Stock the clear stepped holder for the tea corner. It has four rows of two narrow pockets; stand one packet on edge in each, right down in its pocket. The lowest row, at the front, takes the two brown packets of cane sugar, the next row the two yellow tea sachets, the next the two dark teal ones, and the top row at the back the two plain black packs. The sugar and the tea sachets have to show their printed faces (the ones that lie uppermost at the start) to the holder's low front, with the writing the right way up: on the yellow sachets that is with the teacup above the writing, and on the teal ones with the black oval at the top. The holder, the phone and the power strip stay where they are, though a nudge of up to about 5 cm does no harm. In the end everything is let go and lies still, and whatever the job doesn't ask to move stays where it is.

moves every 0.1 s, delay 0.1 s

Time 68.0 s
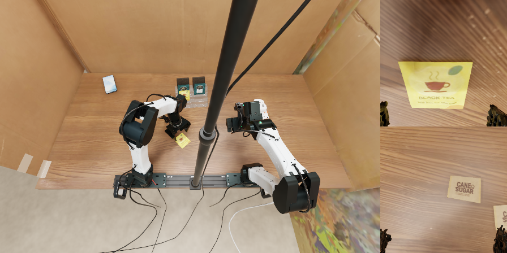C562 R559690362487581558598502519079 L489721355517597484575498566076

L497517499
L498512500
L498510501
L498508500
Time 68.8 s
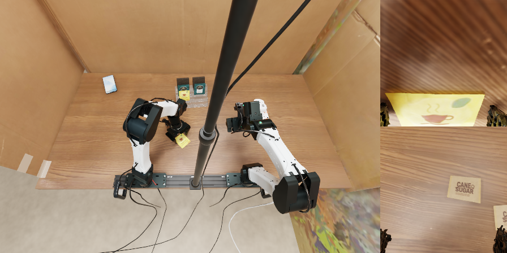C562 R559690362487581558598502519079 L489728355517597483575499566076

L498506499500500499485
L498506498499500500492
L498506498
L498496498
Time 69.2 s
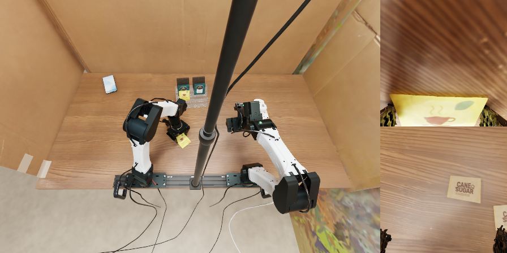C562 R559690362487581558598502519079 L489728355518597483575498566065

L497486498
L498478499500500501506
L499470503
L503472511505500498500
L505475517508500497500
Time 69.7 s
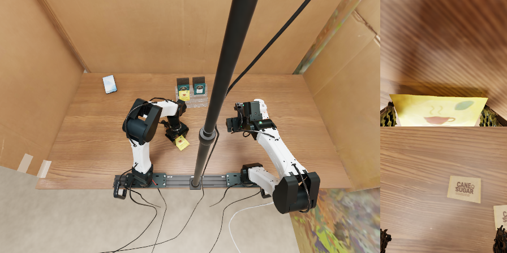C562 R559690362487581558598502519079 L487726351515596477575504566065

L505481515507500497500
L504484513506500498500
L504484513506500498500
L504484513506500498500
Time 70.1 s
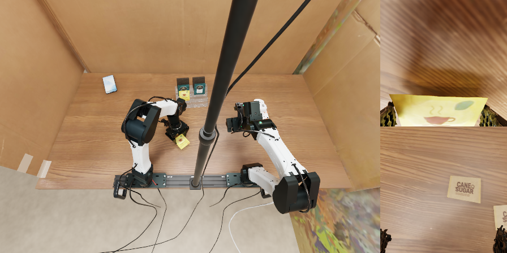C562 R559690362487581558598502519079 L488724352516596479575503566065

L503486511505500498500
L501492507503500499500
L499497503
hold
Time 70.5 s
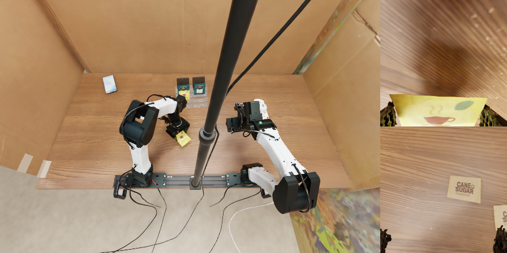C562 R559690362487581558598502519079 L489720355518597483575498566065

hold
L505496511506502501500
L510492521512504502500
L518482541524508504500
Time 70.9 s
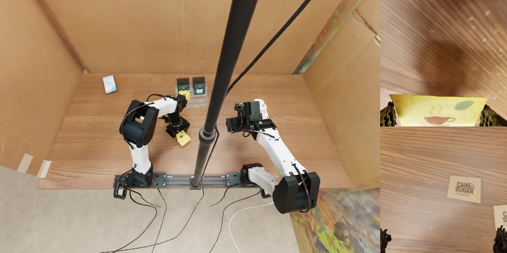C562 R559690362487581558598502519079 L489720356517597485575497566065

L524474556533511506500
L526469568538513509500
L523470571539514513500
L521474572538514518500
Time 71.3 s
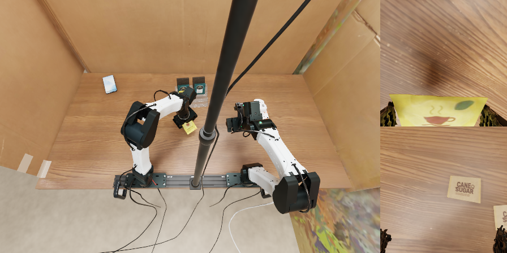C562 R559690362487581558598502519079 L501709378515596524584474549065

L520479572537514523500
L519484572536514527500
L517486571536513530500
L514486567534510532500
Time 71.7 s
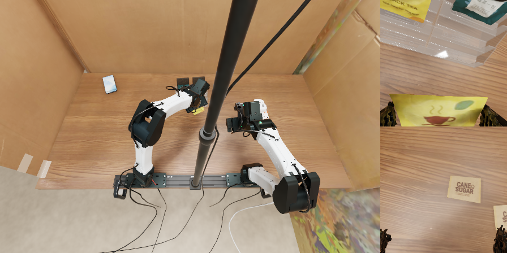C562 R559690362487581558598502519079 L511700400510581558592470526064

L512487563531508533500
L506497552524505531500
L501505544519503528500
L495519526510501521500
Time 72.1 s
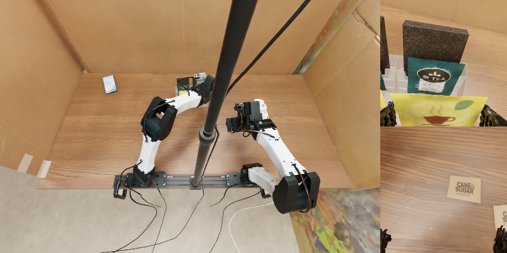C562 R559690362487581558598502519079 L518692421501555584599485509064

L492528513503500514500
L493533503500500509500
L496537498498500506500
L494540495496499507500
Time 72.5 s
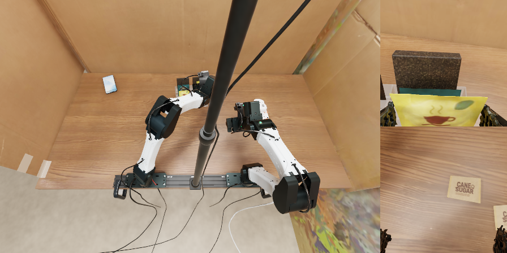C562 R559690362487581558598502519079 L519691427498545589600493506064

L494540494494499507500
L494536495495499506500
L494532496495499505500
L494532496495499505500
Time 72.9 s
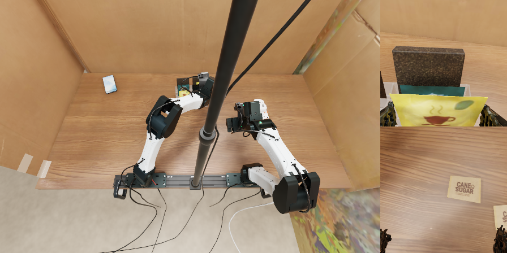C562 R559690362487581558598502519079 L518693427497546589600495507064

L494532495495499505500
L495528495496500504500
L497517497498500503500
L499505500
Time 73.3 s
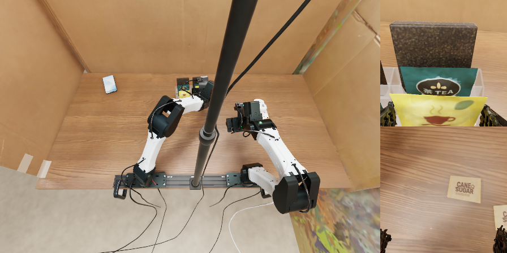C562 R559690362487581558598502519079 L517701425494549587600499507064

L500498501
L500498501
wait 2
R503508508492502499500 L500503500501500499500
R506515515484504498500 L501506499502500498500
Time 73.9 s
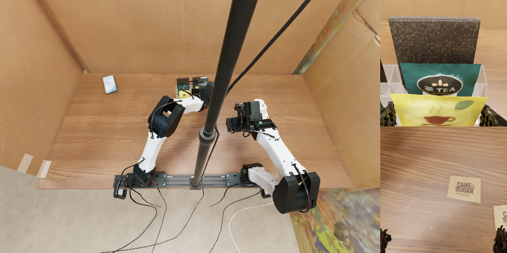C562 R559690362487581557598502519079 L517701425494548587600500507064

R512523531473507496500 L500515498502500500500
R518530540464511494500 L499521498502500502500
R518529547464511493500 L498523498501500503500
R518529548468510493500 L498523497501500503500
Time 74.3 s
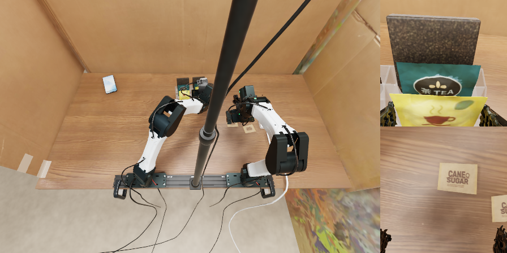C562 R562697372494597525599503511079 L517704426495544590600497507064

R513529533481506494500 L499517497
R509529519492503496500 L500513496
R505525504497502498500 L501509496
R504524503 L502506497
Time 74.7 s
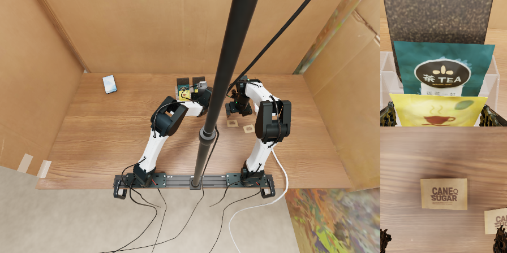C562 R565705382499600504600501505079 L516709426494543590600498508064

R504521498497501499500 L502506497499501502514
R505519492495501498500 L501506496499501502512
R505517490494501498500 L504493500501501500506
R505516491495501498500 L507479503504501498500
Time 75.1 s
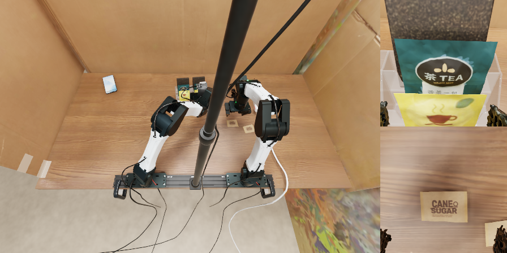C562 R565706385499600507600501504079 L516709426493542590600499508076

R505516491495501498500 L506480492502500498500
R505515491495501498500 L505481481
R504513492496501499500 L499477468499502498500
R503507496 L492469460497503497500
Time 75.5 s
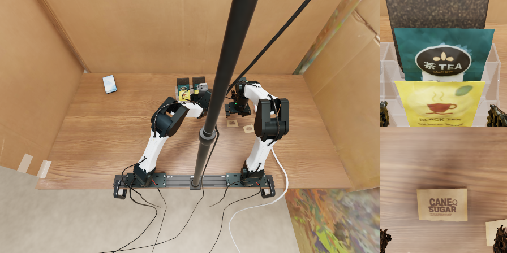C562 R565709383500600504600500504079 L516710422493544590600502507076

R502503498 L472461456494504497500
L457459453492505497500
L450465448489508496500
L446472449488509496500
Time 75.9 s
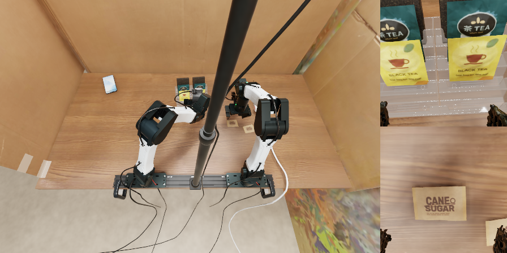C562 R566710382500600502600500503079 L504704405494553585600507503076

L446478447487511496500
L449481446487513496500
L452484446487513495500
L454485446487513495500
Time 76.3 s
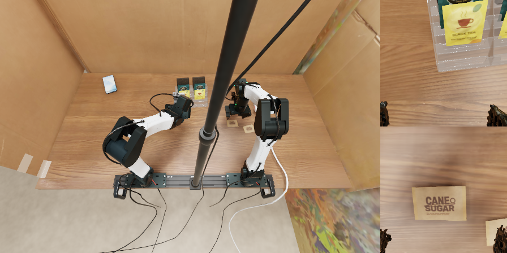C562 R566710382500600502600500503079 L481699387497566575600508496076

L456488446487513494500
L458489448488513494500
L470490459491512494500
L482491469494512494500
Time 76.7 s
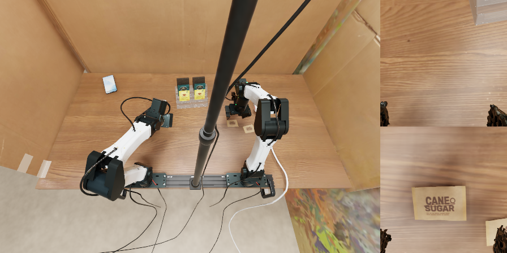C562 R566710382500600502600500503079 L461695369501578563599506491076

L496494482497511495500
L504496490500509495500
L508497495501506496500
L506498495500504496500
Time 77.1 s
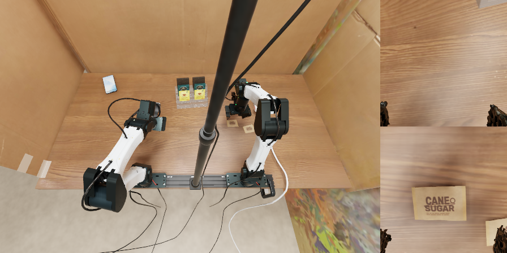C562 R566710382500600502600500503079 L457694364506580559599504484076

L505497496500503496500
L505497496500502496500
L504498497501501497500
L502499498
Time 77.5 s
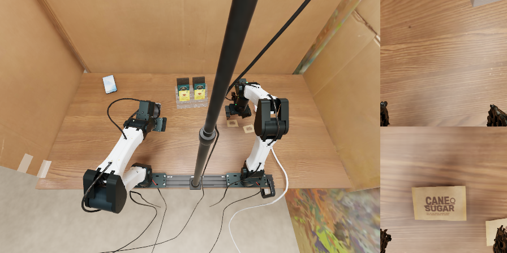C562 R566710382500600502600500503079 L458694363510580559598502481076

hold
hold
hold
hold
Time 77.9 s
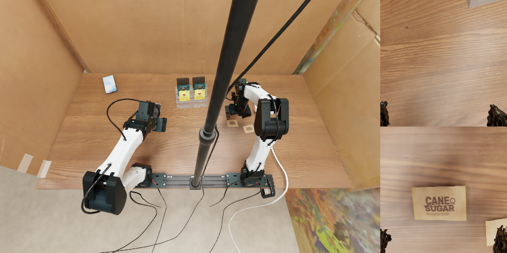C562 R566710382500600502600500503079 L458694363511580559598501480076

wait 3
R500509501
R499519502500499500500
R500527500
R500532497497498500500
R500528496497499500500
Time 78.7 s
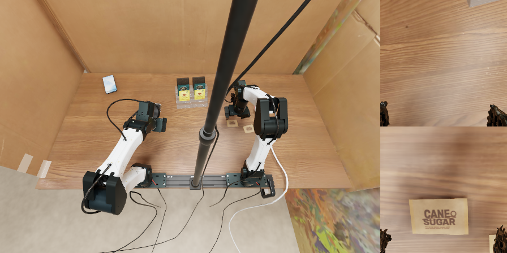C562 R566716384500600505600500503079 L458694363511580559598501481076

R500523497
R500516498
R500514498
R500512497
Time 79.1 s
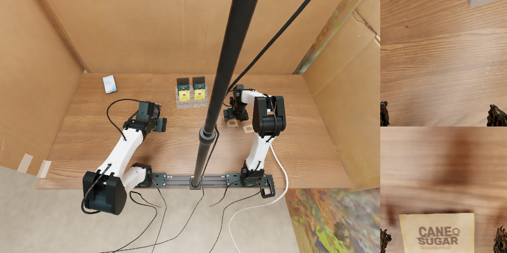C562 R566723383500600504600500503079 L458694363511580559598501481076

R500510497
R499508498
R499507498
R499506499498499500481
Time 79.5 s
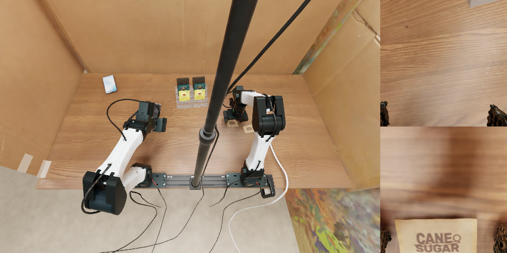C562 R566724383500600504600500503079 L458694363511580559598501481076

R499505498498499500481
R499505498498499500490
R499505498
R499496498
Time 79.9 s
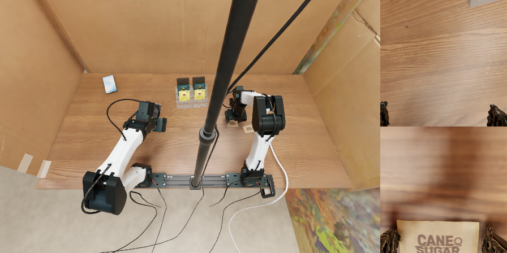C562 R566724383500600504600500503062 L458694363511580559598501481076

R499486498
R499478500
R499470505
R498472512506499500500
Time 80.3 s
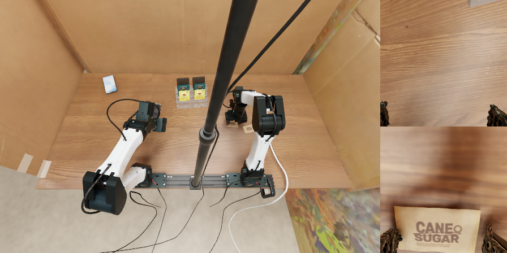C562 R567723380500600498600500503062 L458694363511580559598501481076

R498476514507499500500
R498482512506499500500
R498485510505499500500
R498485510504499500500
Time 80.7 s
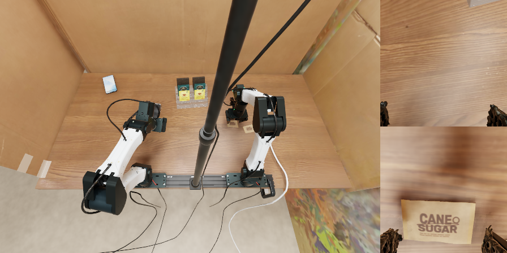C562 R566720381500600499600500503062 L458694363511580559598501481076

R498485509504499500500
R498487509504499500500
R499491505503499500500
R500497502
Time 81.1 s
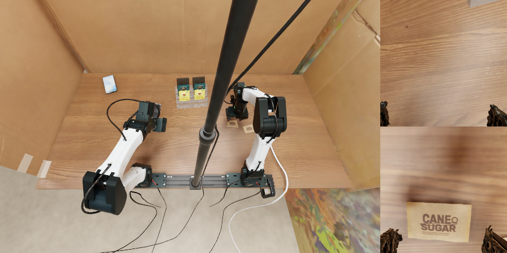C562 R566717383500600503600500503062 L458694363511580559598501481076

hold
hold
hold
R501491499500502500516
R501482498500504500516
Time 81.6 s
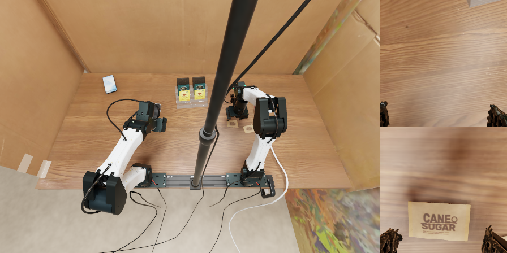C562 R566716383500600502600500503068 L458694363511580559598501481076

R501467499501507500509
R501455501503509499500
R501476503503508499500
R501501505503505500500
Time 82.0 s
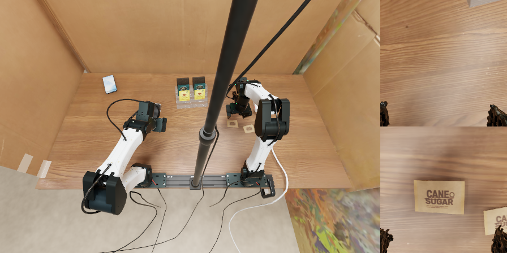C562 R567704382501600503600499499077 L458694363511580559598501481076

R501520500500504500500
R501526496498503500500
R501524490495503500500
R501520491495503499500
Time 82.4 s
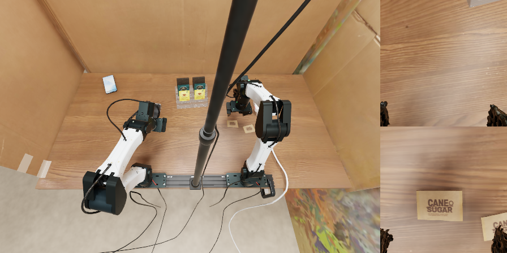C562 R567706384500600507600500498077 L458694363511580559598501481076

R500517492495503500500
R501517492495503500500
R501517492495502500500
R501517492495502500500
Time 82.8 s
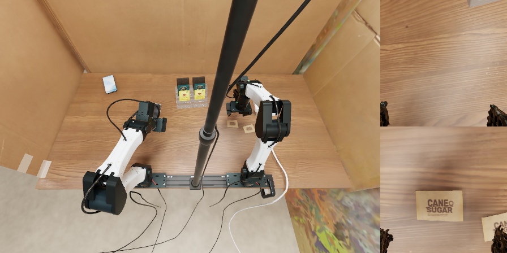C562 R567706384501600507600500498077 L458694363511580559598501481076

R500515493495502500500
R500510496497502500500
R500504498
hold
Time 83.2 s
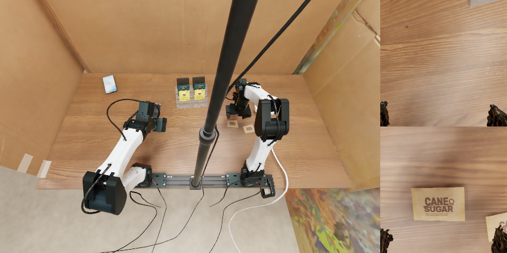C562 R567710382501600503600499496077 L458694363511580559598501481076

hold
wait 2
R499509501500499500500
R499519502
R499527500
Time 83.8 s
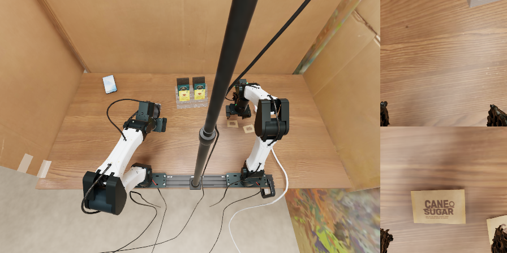C562 R567712383501600504600499496077 L458694363511580559598501481076

R500531497
R500526497
R500520497
R500514498
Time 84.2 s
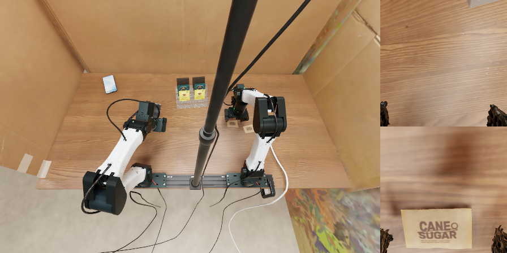C562 R567721382501600503600499496077 L458694363511580559598501481076

R500511499
R500509499
R500507499
R500506498
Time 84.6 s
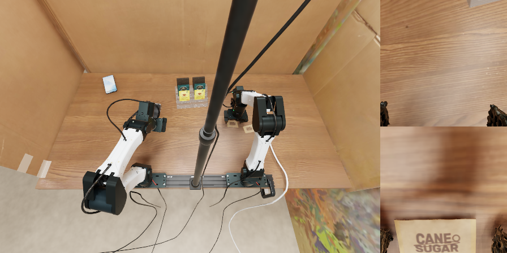C562 R567724382501600503600499496077 L458694363511580559598501481076

R500505499
R500505499
R500506499
R500507499499499500484
R500507498499499500484
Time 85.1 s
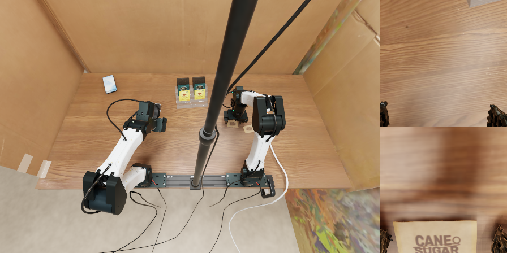C562 R567724383501600503600499495073 L458694363511580559598501481076

R500507497499499500491
R500507496
R500496496
R499486496
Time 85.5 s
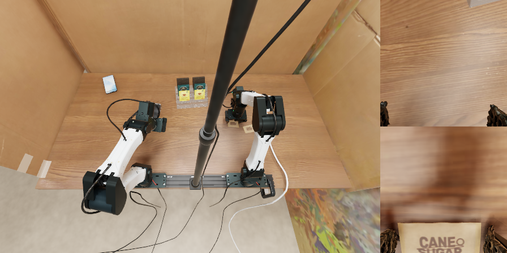C562 R567724383501600504600499495064 L458694363511580559598501481076

R499477497
R499469501
R498469511505499501500
R498473515507499501500
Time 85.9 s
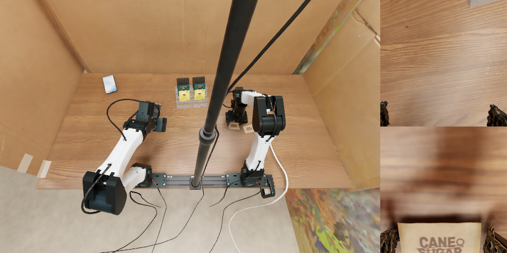C562 R567722379502600497600498495064 L458694363511580559598501481076

R498479513507499501500
R498483510505499501500
R499483510505499501500
R498483510505499501500
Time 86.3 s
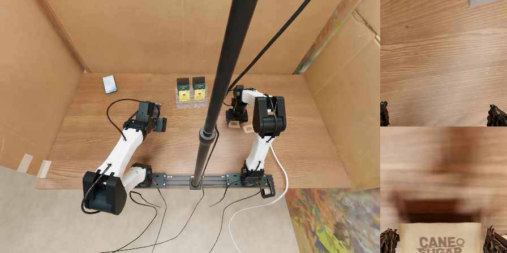C562 R567721380502600499600498495064 L458694363511580559598501481076

R498485509505499501500
R499491506503499501500
R500497502
hold
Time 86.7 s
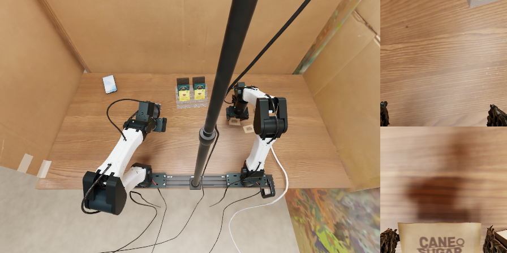C562 R567717382501600503600499495064 L458694363511580559598501481076

hold
hold
hold
R497501501501500500500
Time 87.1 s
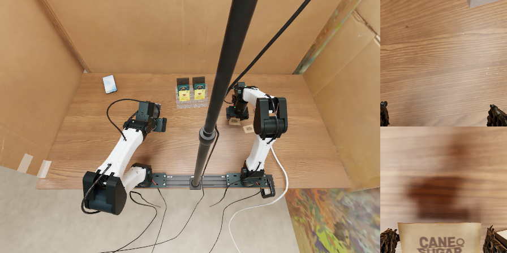C562 R567716383501600503600499496064 L458694363511580559598501481076

R494501502502500500500
R492501501503500500500
R489501500504500500500
R487501499506500500500
R487502497506501500500
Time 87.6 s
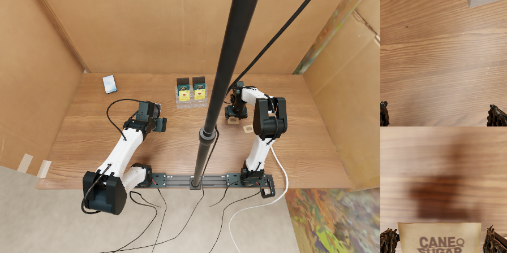C562 R565716384501600508600499499064 L458694363511580559598501481076

R485502499507501500500
R484500501508501500500
R481498504511501501500
R481496506513501500500
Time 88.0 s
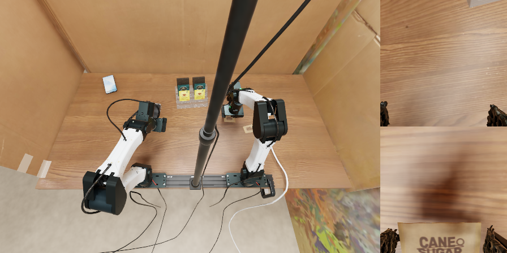C562 R558714388498598521600501502064 L458694363511580559598501481076

R481496506513502500500
R481497506513502499500
R482498506513503499500
R483497506513503499500
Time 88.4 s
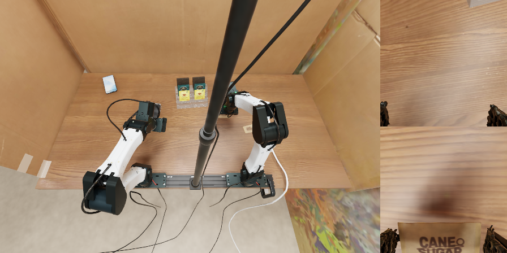C562 R550711392496593537600503504064 L458694363511580559598501481076

R484497507513503499500
R484497508514503499500
R484497507514503499500
R485498506513503499500
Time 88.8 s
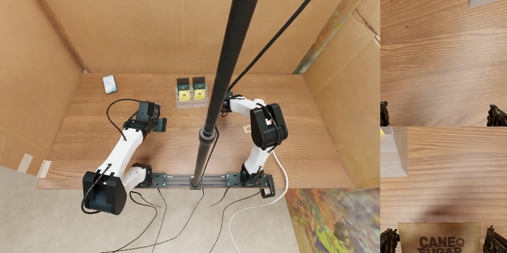C562 R541708398494583555600503507064 L458694363511580559598501481076

R486503506512504498500
R486508506511504498500
R486510505511504498500
R487512505511504498500
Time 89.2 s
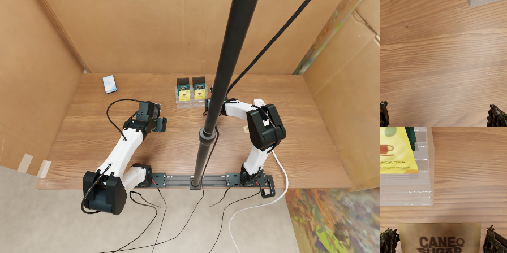C562 R534704403491573568600503509064 L458694363511580559598501481076

R488516505510504497500
R489517505510503496500
R489517505510503496500
R490517505509503496500
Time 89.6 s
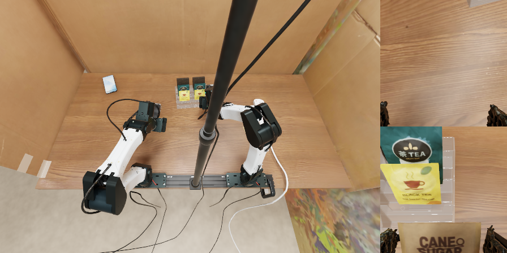C562 R526701408490558581599504510064 L458694363511580559598501481076

R490519504509503495500
R491520504509503495500
R489517507509503496500
R488514509510504497500
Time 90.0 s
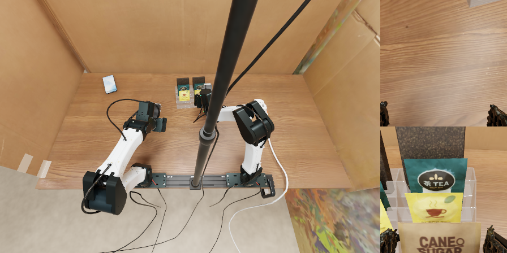C562 R519699413488543589599504511064 L458694363511580559598501481076

R491519509508504497500
R493522508506503497500
R501528504502503496500
R506532499499503496500
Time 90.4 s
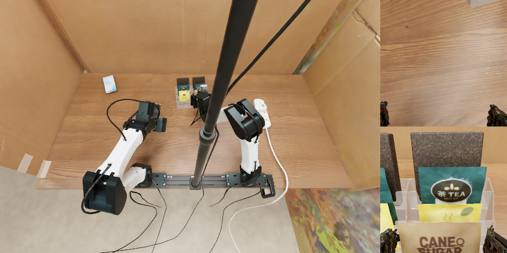C562 R515701416489533594599502511064 L458694363511580559598501481076

R507524499499503498500
R508518500500504499500
R508519498499504498500
R508522496498504498500
